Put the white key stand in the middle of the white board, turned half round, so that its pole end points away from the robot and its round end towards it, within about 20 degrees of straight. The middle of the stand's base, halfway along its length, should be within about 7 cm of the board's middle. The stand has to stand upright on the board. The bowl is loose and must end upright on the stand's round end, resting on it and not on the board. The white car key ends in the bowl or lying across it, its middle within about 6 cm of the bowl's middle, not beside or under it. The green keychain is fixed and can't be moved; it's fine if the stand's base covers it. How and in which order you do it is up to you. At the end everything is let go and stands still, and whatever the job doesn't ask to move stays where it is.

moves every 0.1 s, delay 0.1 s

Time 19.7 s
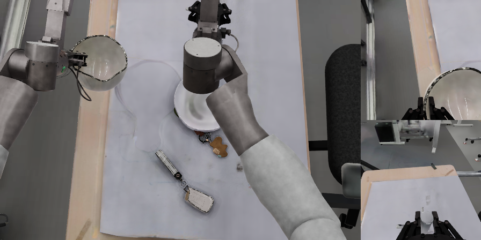C570 R522731406511551585599500487020e554702281 L442760388508585552599500484009e410692279

R499509503
R498509501
R498508499
R498506499
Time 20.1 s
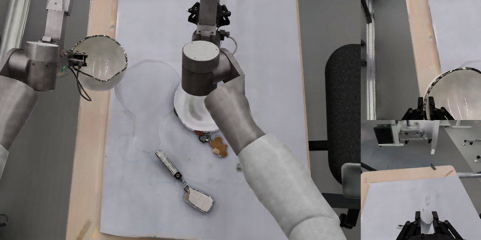C570 R522734407512549586599500486020e554701281 L442760388508585552599500484009e410692279

R498503499e503496503
R498501499e503496503
R498501499
R498501499
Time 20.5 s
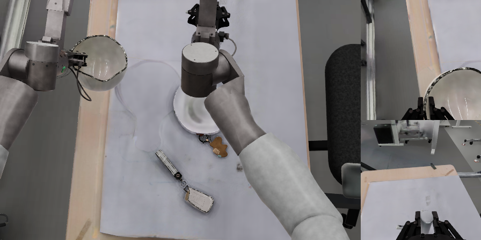C570 R522735407512549586599500486020e555700282 L442760388508585552599500484009e410692279

R498501499
R498501499
R498501499
hold
R499501500499500500531 L506501499
R499501500499500500531 L513501497
R499497498500500500526 L532502493
R499493496501500500507 L544503491
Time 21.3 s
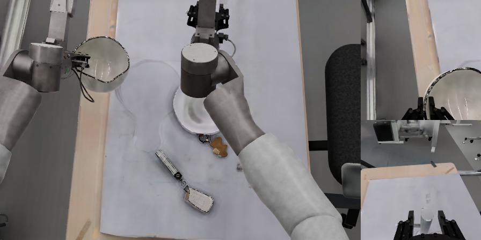C570 R521736407512551585599499487046e555700281 L444760387507585552599501485009e411694279

R499489486 L556505488
R500487477e522513494 L558505487
R502490466500497501500e534520488 L560506486
R507495459499493499500 L559506487
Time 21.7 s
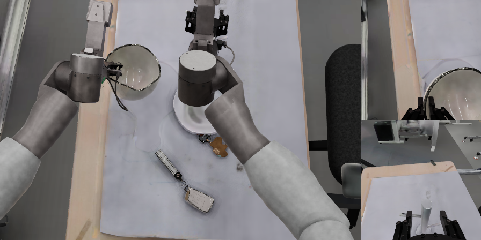C570 R520732399511551585599500487049e561705278 L464762382507585552599501485009e419699280

R515509451496490499500 L558505487500500499491
R520518448495488499500 L559505486
R526523446494487498500 L558506486
R526524445494486498500 L556507486
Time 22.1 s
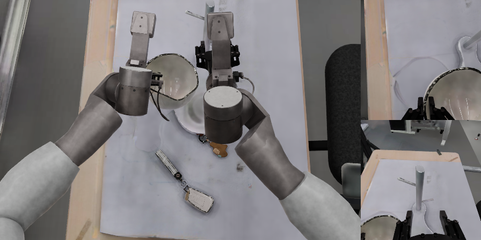C570 R525737379499557582600498503049e579714268 L486765377507585553599501486009e431704282

R526524446494486498500 L544513489
R527525446494486497500e550502458 L536518491e528510497
R526524446494486497500e549495457 L518524495e519509496
R526525445494486498500 L510527496
